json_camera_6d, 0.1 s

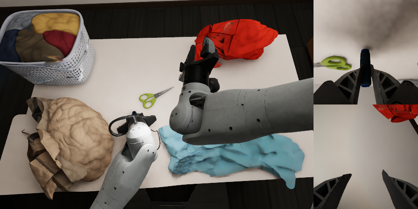R 129 -184 622, 15 -89 43, -52 30 80, 59. L -90 45 859, -18 -31 93, -95 31 -8, 15. Camera 845, -6 -39 -92
{"right": {"position": [0.129, -0.184, 0.622], "rotation": [0.843, 0.344, 0.414, -0.516, 0.301, 0.802], "gripper": 0.059}, "left": {"position": [-0.090, 0.045, 0.859], "rotation": [0.268, 0.898, 0.349, -0.947, 0.312, -0.078], "gripper": 0.015}}

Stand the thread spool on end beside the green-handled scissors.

{"right": {"position": [0.129, -0.184, 0.622], "rotation": [0.843, 0.343, 0.414, -0.516, 0.300, 0.802], "gripper": 0.060}, "left": {"position": [-0.090, 0.047, 0.862], "rotation": [0.273, 0.897, 0.346, -0.945, 0.318, -0.078], "gripper": 0.000}}
